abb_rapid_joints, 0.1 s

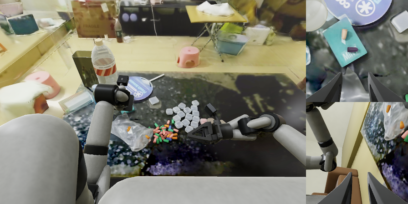R joints 10 57 -5 -122 76 62 -48, 356 -78 139, -4 99 -15, 32 -13 -94, 21. L joints 6 11 -2 -128 11 82 3, 541 186 102, 59 -5 -81, -11 -99 -2, 35. Torso joints 281. Base. Camera 64 59 611, 70 0 -72, 0 -100 0
T_ROB_R: MoveAbsJ [10.1,56.5,-4.8,-122.0,75.7,61.8,-48.3], vmax, fine, tool0;
T_ROB_R: g_MoveTo 20.7;
T_ROB_L: MoveAbsJ [5.7,10.8,-2.2,-127.7,11.0,82.2,2.9], vmax, fine, tool0;
T_ROB_L: g_MoveTo 34.5;
Set_torso [280.6];
Set_base [0.0,0.0,0.0];

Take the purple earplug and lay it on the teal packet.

T_ROB_R: g_MoveTo 21.5;
T_ROB_L: MoveAbsJ [6.1,10.8,-2.1,-128.2,11.0,82.4,2.9], vmax, fine, tool0;
T_ROB_L: g_MoveTo 35.0;
Set_base [-0.1,0.0,0.0];
